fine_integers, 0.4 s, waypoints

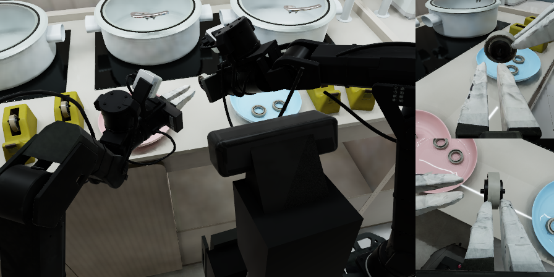R 397 -59 190, 74 27 -62, 34 -94 0, 10. L 405 -9 173, 55 -84 -1, -84 -55 0, 10. Camera -124 101 658, 61 -18 -77, -28 -96 0
39732,-5881,18997,-26576,-4663,-12854,1015,40469,-942,17347,16271,-8846,16196,999

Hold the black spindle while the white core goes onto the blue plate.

39707,-5828,18960,-26567,-4701,-12839,0,40789,-3106,17532,16326,-8831,16184,908
